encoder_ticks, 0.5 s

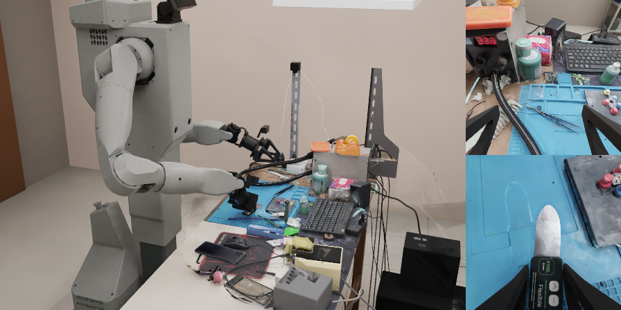R joints -32 -46 75 103 -30 -29 22, 413 -5 16, 9 65 -75, 98 -21 -6, 37. L joints -32 3 3 -125 5 27 1, 439 250 146, 92 0 -39, 1 -100 2, 89. Camera 975 -1712 894, -33 88 -34, 94 35 0
1687,1521,2901,3215,1708,1719,2303,37,1689,2080,2087,622,2099,2355,2057,89

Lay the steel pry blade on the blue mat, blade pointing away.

1684,1516,2898,3228,1705,1708,2301,29,1687,2079,2086,624,2099,2352,2057,89
